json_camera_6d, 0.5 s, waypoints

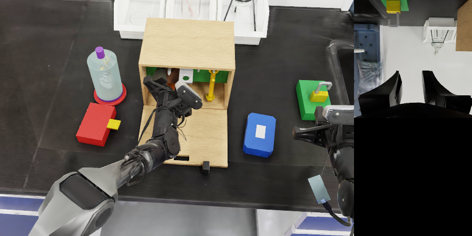R 320 -12 730, 8 -64 76, -100 -6 6, 26. L -17 -114 924, 8 -81 57, -64 -49 -60, 63. Camera 816, 0 -57 -82
{"right": {"position": [0.320, -0.012, 0.730], "rotation": [-0.002, 0.766, 0.643, -0.997, -0.055, 0.062], "gripper": 0.026}, "left": {"position": [-0.017, -0.114, 0.924], "rotation": [-0.766, 0.316, 0.559, -0.637, -0.486, -0.598], "gripper": 0.063}}

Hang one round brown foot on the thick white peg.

{"right": {"position": [0.320, -0.012, 0.730], "rotation": [-0.001, 0.766, 0.643, -0.997, -0.054, 0.063], "gripper": 0.026}, "left": {"position": [-0.015, -0.122, 0.928], "rotation": [-0.767, 0.327, 0.552, -0.637, -0.487, -0.597], "gripper": 0.021}}
